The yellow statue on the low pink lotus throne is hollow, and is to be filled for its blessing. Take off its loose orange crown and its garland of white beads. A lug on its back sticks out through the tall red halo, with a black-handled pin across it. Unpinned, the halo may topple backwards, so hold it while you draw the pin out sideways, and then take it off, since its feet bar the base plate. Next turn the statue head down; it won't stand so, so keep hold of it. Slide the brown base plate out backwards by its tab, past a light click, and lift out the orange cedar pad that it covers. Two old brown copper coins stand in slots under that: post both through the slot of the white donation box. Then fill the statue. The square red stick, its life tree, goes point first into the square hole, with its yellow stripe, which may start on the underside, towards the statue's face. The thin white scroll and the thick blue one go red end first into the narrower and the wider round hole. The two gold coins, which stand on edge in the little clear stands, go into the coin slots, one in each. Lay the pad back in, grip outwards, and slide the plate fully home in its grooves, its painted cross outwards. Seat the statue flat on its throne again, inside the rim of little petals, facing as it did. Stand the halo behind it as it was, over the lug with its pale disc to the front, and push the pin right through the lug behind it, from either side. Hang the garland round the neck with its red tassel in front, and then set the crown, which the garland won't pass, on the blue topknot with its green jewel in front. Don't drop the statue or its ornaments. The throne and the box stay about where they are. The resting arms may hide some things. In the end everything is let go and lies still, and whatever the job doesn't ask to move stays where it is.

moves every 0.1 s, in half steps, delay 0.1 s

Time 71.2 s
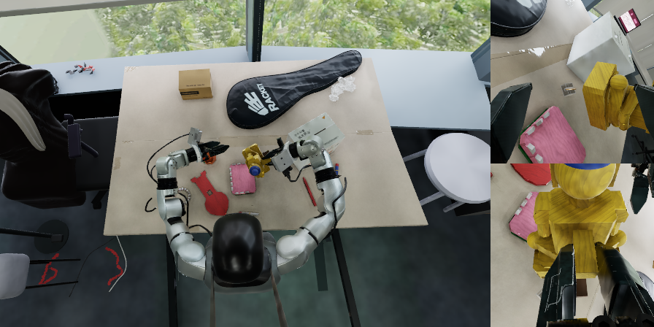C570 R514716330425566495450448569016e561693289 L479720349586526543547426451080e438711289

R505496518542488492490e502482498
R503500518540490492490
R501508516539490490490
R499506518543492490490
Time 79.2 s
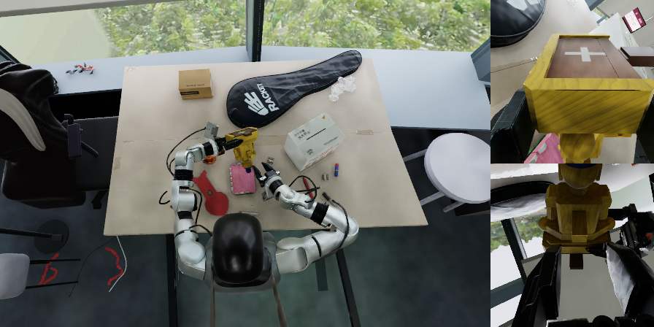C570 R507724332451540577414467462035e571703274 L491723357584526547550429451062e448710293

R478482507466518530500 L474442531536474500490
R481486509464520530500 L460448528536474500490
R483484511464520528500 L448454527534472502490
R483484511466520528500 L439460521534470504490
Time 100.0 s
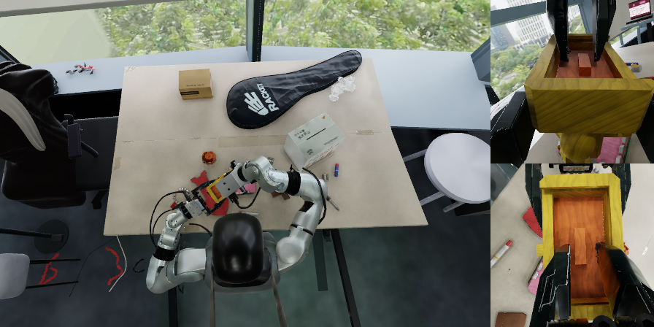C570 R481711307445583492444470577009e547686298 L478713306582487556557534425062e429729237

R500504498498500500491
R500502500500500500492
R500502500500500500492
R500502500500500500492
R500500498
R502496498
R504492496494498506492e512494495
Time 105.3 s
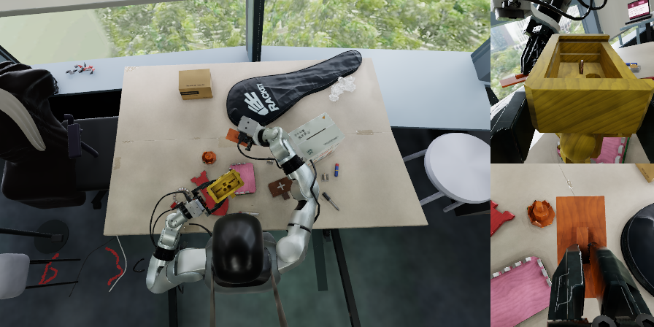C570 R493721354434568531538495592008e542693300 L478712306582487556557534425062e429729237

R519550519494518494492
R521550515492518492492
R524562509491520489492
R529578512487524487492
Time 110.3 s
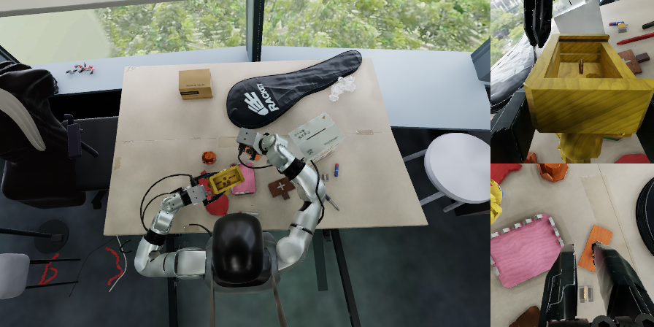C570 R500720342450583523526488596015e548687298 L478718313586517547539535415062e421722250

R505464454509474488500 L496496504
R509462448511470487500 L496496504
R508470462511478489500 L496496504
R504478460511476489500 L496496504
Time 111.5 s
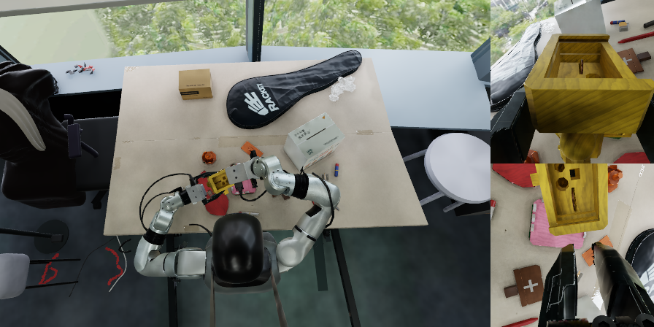C570 R496710318462590519471469590015e551676293 L477718313586518547539536415062e421721250

R476512501506494492500
R482510503506496494500
R484508505504498496500
R486508505504498496500
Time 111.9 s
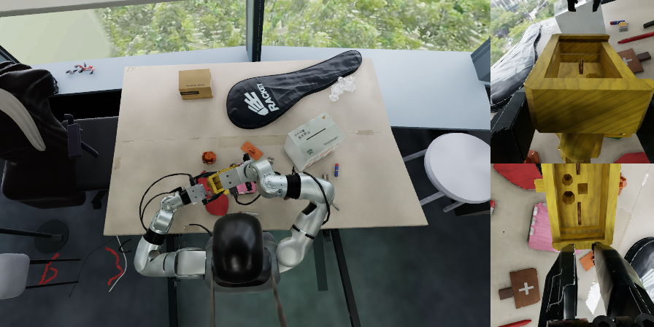C570 R492712316465591520465467588015e548675295 L477718313586518547539536415062e421721250

R486506505
R488506507504500498500
R488506505504498498500
R492502508
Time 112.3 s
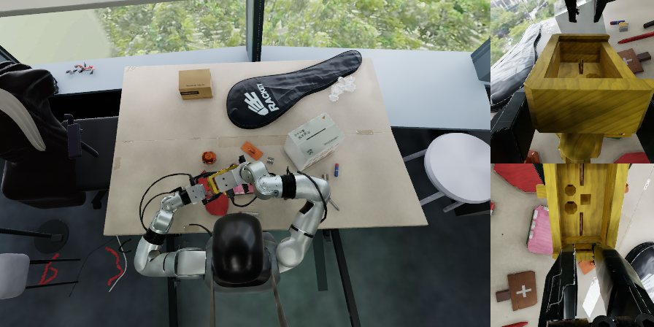C570 R490713316466592520462467586015e545675296 L477718313586518547539536415062e421721250

R496500508
R498500508
R500500508
R498500508
R500500508
R500500508
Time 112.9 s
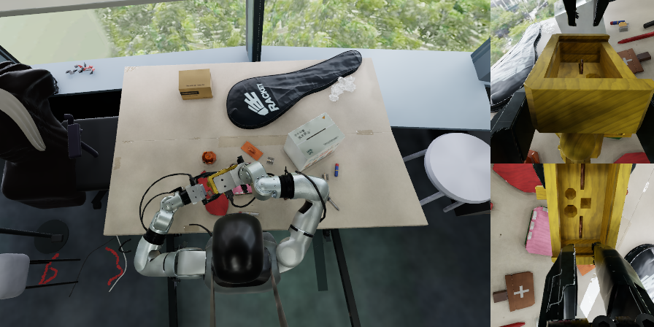C570 R489713316466592521461466586015e545675296 L477718313586518547539536415062e421721250

R500500506
hold
hold
hold
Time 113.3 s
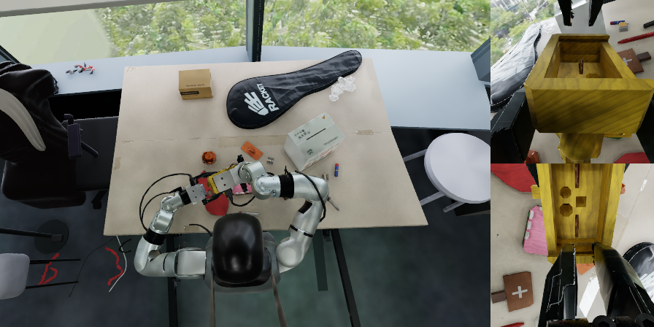C570 R489713317466592521462466586015e544676297 L477718313586518547539536415062e421721250

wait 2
R494522506
R487542511
R485546511
R487536511502498502500
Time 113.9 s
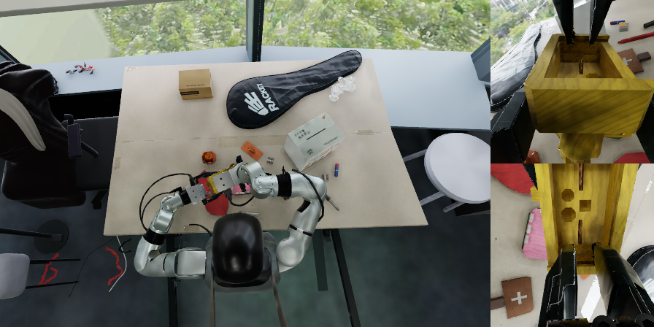C570 R487719318466592520462467586015e543679298 L477718313586518547539536415062e421721250

R491524510
R494516506
R496506504
hold
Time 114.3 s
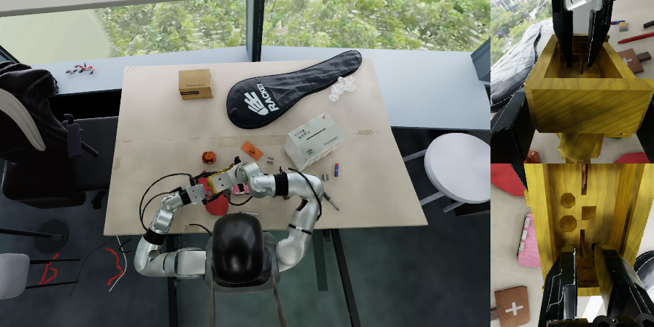C570 R486723319465591521462466586015e543681299 L477718314586518548539536415062e421721250

hold
hold
R500500500500500500494
R500500500500500500494
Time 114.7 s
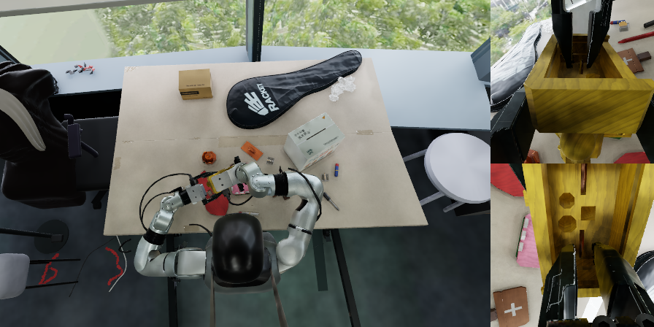C570 R486723319465591521462466586012e542682299 L477718314586518548539536415062e421721250

R500500498500500500491
R500500498500500500493
hold
hold
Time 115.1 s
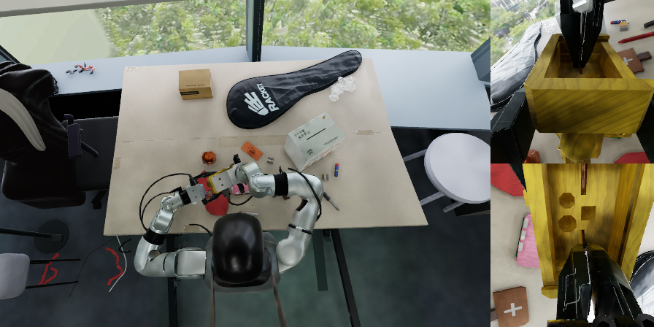C570 R486723319465591521462466586001e543681299 L477718314586518548539536415062e421721250

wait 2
R504486496
R508472492
R519442485
R527420481
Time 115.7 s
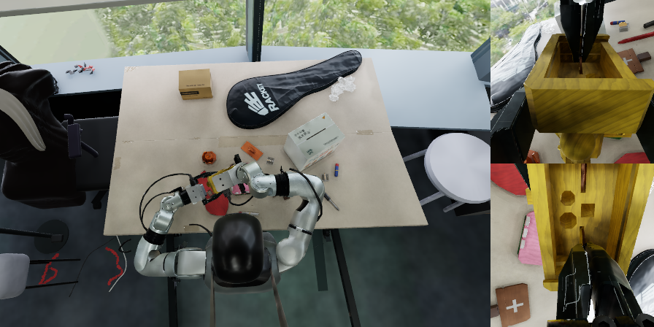C570 R488718318466591521462466586001e544679298 L477718314586518548539536415062e421721251

R519442483
R507476488
R498498494
hold
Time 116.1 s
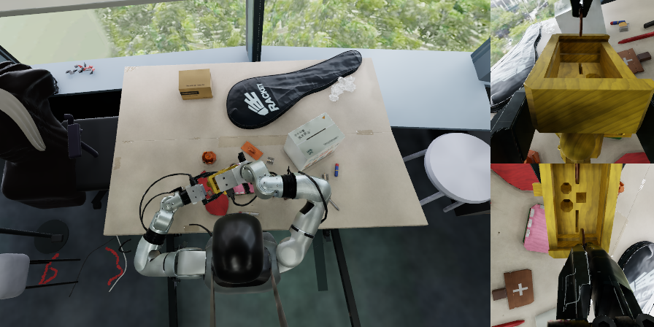C570 R490711317465591521462466586001e546674295 L477718314586518548539536415062e421721251

hold
R525488511502502496499
R551476525503504490499
R564472534505506488499
R566480536505506486499
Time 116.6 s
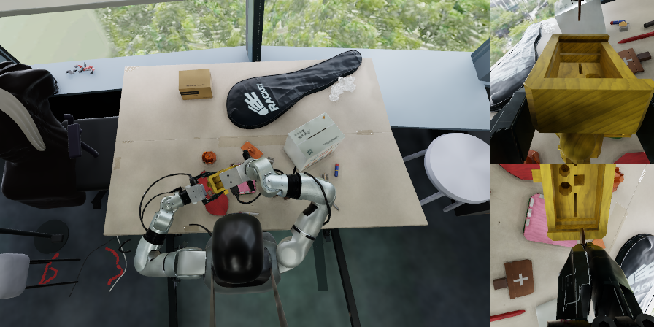C570 R497708319469592523462466586001e550673293 L477718314586518548539536415062e421721251

R570484536505506484499
R570486538503506484499
R572488538503504482499
R574492540503504482499
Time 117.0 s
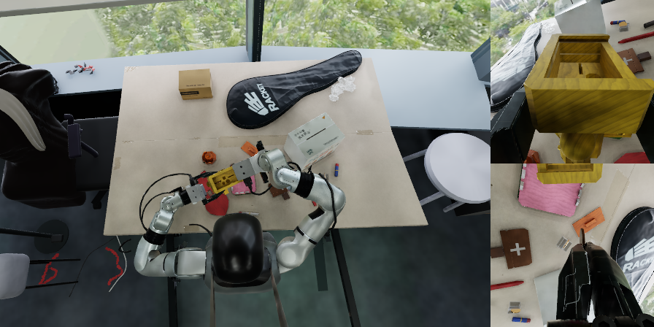C570 R510705326479594525462468587001e555672289 L477718314586518548539536415062e421721251

R574492538505504482499
R574498538503504480499e511488483
R578502540503504478499e507488484
R576508538501504480499
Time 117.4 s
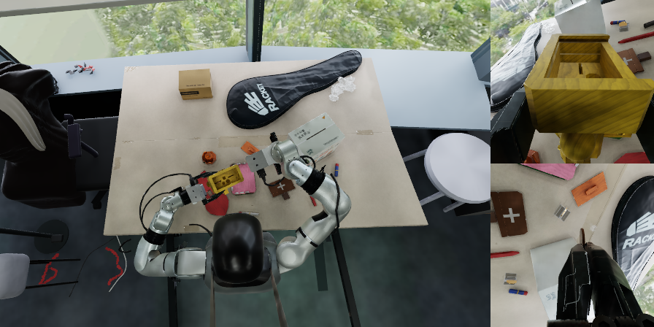C570 R521703332489595529461469586001e557671287 L477718314586518548539536415062e421721251

R574514538499502480499
R576514540501502478499
R576516540501502478499
R574518540501502476499
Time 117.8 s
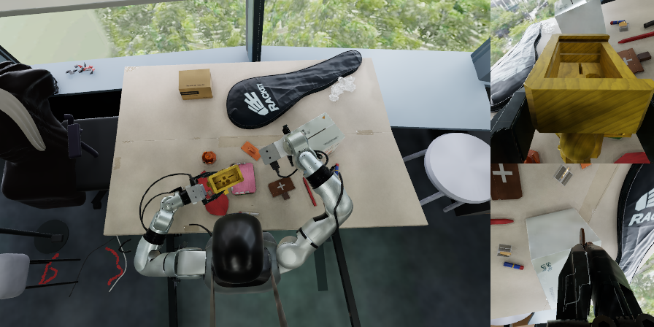C570 R534705339500595530457473586001e557671286 L477718314586518548539536415062e421721251

R574522542501502474499e487498511
R570522540501502474499e485498513
R572526542501502474499
R568530542501500474499
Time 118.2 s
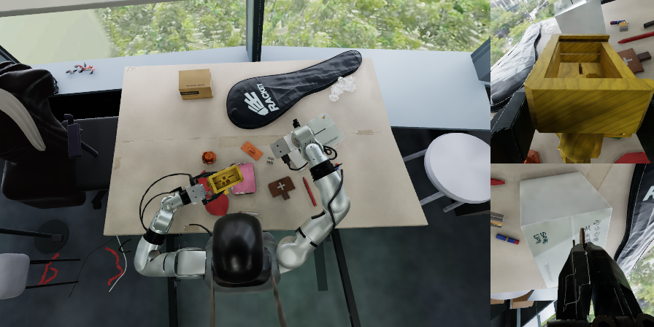C570 R545709346513594531454478586001e555672288 L477718314586518548539536415062e421721251

R566530540501502474499
R549518527501502482499
R539516522501502484499
R535516518501500486499
